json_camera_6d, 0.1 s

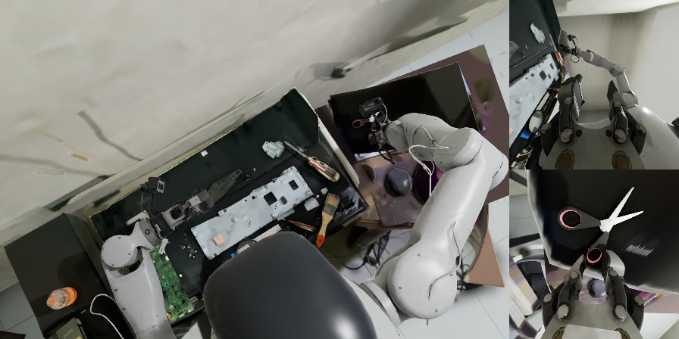R 408 -116 1385, -12 -7 99, 90 -44 8, 30. L -125 67 1047, 83 -56 9, -2 -18 -98, 43. Camera 1251, 0 -23 -97
{"right": {"position": [0.408, -0.116, 1.385], "rotation": [-0.427, -0.897, -0.110, 0.896, -0.436, 0.077], "gripper": 0.030}, "left": {"position": [-0.125, 0.067, 1.047], "rotation": [-0.563, -0.810, 0.161, -0.019, -0.181, -0.983], "gripper": 0.043}}

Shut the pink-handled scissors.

{"right": {"position": [0.410, -0.115, 1.390], "rotation": [-0.440, -0.891, -0.111, 0.890, -0.449, 0.072], "gripper": 0.055}, "left": {"position": [-0.114, 0.064, 1.045], "rotation": [-0.550, -0.814, 0.187, -0.080, -0.172, -0.982], "gripper": 0.040}}
